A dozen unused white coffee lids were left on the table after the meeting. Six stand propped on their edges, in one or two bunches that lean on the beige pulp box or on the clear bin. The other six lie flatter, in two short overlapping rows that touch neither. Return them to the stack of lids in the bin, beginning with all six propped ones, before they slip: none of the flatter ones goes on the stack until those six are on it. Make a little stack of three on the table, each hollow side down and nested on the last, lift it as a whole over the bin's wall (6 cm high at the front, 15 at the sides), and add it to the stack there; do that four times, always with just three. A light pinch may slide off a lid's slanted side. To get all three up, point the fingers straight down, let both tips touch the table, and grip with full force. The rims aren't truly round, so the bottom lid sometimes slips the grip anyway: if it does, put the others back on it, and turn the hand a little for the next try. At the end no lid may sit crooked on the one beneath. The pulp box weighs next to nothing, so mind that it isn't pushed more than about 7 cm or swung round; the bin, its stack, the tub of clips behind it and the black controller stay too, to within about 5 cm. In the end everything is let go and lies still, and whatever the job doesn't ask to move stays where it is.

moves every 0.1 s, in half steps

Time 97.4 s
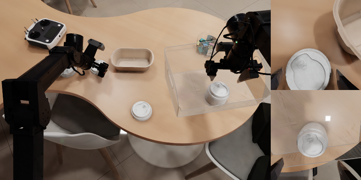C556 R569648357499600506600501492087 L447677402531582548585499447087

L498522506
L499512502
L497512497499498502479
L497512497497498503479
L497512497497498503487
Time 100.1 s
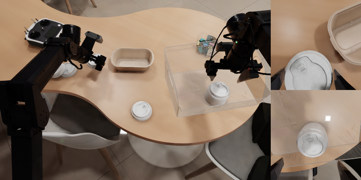C556 R569648357499600506600501492087 L447667400530582548586499448079

L501506457502504501490
L508504442503508500490
L515500440506510499490
L527500439506512499490
L534500440506512499490
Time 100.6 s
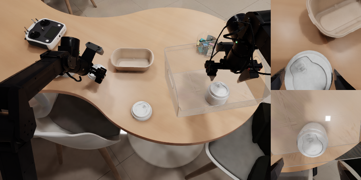C556 R569648357499600506600501492087 L450667385533582547583499444079

L540498442506512499490
L543498445506512499490
L544496446503512500490
L546496447503510500490
L547498448500510500490
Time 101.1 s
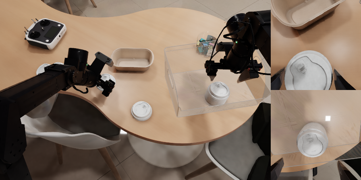C556 R569648357499600506600501492087 L461666371539580546576500435079

L548498451500510500490
L548500451499510502490
L548500451500510503490
L549500450500510503490
L548500451499508502490
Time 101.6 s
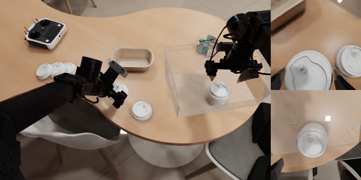C556 R569648357499600506600501492087 L474664358544580541569500427079

L548500451499508502490
L544500453499506502490
L527502470
L519504477497502503490
L519506474497502503490
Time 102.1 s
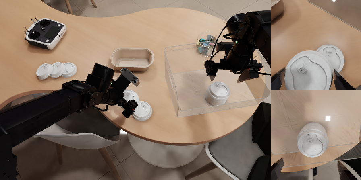C556 R569648357499600506600501492087 L483663349547580538564499423079

L518508471497502503490
L517508476497502503490
L510506482
L505508484497500503490
L503508487
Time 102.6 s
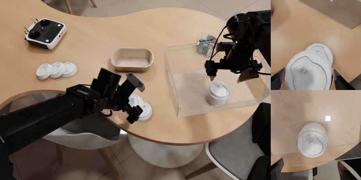C556 R569648357499600506600501492087 L488663343547580536562499422079

L505508488
L505508488499500504490
L505508488
L500508490
L498508496
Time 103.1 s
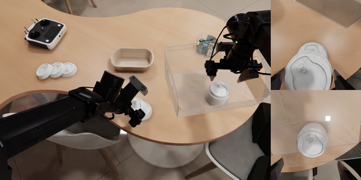C556 R569648357499600506600501492087 L490663341547581535561499421079

L496508499
L496508502
L496506502
L496506502
L496506502
L497504500
L499504502
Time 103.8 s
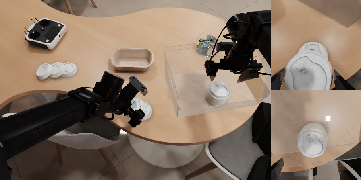C556 R569648357499600506600501492087 L489663341546581536562500421079

L500504500
hold
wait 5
L514514509498502499490
L527526517
R491498482 L535536521
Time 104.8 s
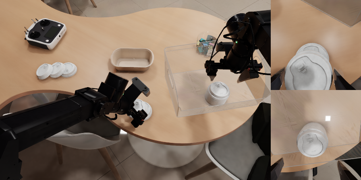C556 R569648356499600506600501492087 L492668342545582534561499421079

R482496465 L536536522
R470494452 L523532516
R464494450502500501500 L511528509
R457496449 L503512505
R453498454502500501500 L500504503
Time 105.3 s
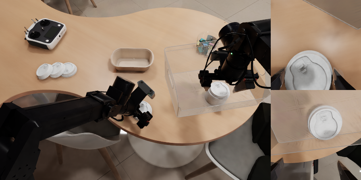C556 R560646344498600506600502494087 L496675344546582534561499421079

R449500455 L500500503500500500514
R446500458502500501500 L502500501500500500510
R445500463 L500500500500500500507
R444502464
R443504466500500500500 L500476500
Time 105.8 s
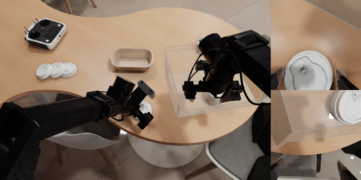C556 R546646334497600506600503496087 L496675344546582534561498421087

R440504469 L500454500
R438504472 L477446507503498497500
R439504473500502500500 L453452510504498495500
R439506476 L436472512502498494500
R437510479500502500500 L430484513502498494500
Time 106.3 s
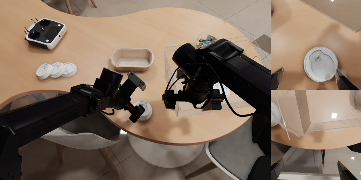C556 R532646328497600506600504497087 L489665347547580537563498423087

R433512484 L432490514504500493500
R432514488500502500500 L435488516505500491500
R433514494 L435488519508500491500
R432516498500500500500 L436488518508502491500
R434520505 L435488519506502492500
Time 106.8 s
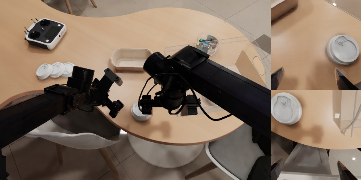C556 R514649325495600506600505499087 L469664352550576541566496425087

R434524508 L435488519505500491500
R439528517498502499500 L436492518505500491500
R443530526 L438492516505502491500
R452534536 L436492518506502492500
R460536542498500499500 L436494518505500491500
